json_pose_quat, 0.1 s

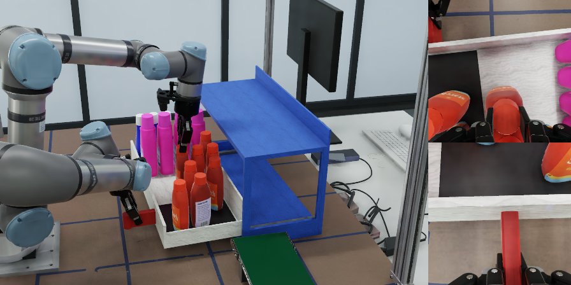R 358 355 66, 31 1 -95, 6 -100 0, 18. L 517 496 218, -14 1 -99, 3 100 0, 32. Camera 269 -1102 1005, 19 88 -43, 98 -21 0
{"right": {"position": [0.358, 0.355, 0.066], "rotation": [0.003, -0.987, -0.029, -0.159], "gripper": 0.018}, "left": {"position": [0.517, 0.496, 0.218], "rotation": [0.068, -0.015, -0.998, -0.002], "gripper": 0.032}}

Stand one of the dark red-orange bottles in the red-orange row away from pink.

{"right": {"position": [0.358, 0.356, 0.070], "rotation": [0.006, -0.986, -0.029, -0.162], "gripper": 0.000}, "left": {"position": [0.517, 0.495, 0.216], "rotation": [0.068, -0.014, -0.998, -0.002], "gripper": 0.046}}
